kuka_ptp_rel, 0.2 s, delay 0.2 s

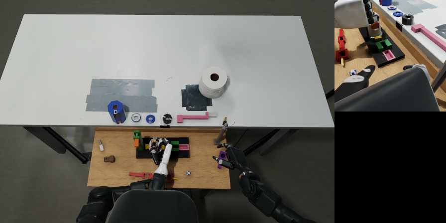R joints -25 -62 53 -15 14 19 -23, 415 -240 65, 36 83 -43, 92 -40 0, 45, tips -16 81 195, -9 138 188, -19 101 133, -40 110 125, -61 122 120. L joints -37 10 -73 5 150 1 -61, 461 40 44, 65 62 -43, 69 -73 -1, 11, tips 60 105 162, 51 150 156, 50 112 118, 72 114 107, 94 120 97. Camera 77 -37 1145, 44 2 -90, 5 -100 0

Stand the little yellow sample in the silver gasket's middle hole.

R: GRIP(49.9)
L: PTP_REL {A1 0.03, A2 0.00, A3 -0.01, A4 0.09, A5 0.04, A6 0.09, A7 0.07}
L: GRIP(0.0)
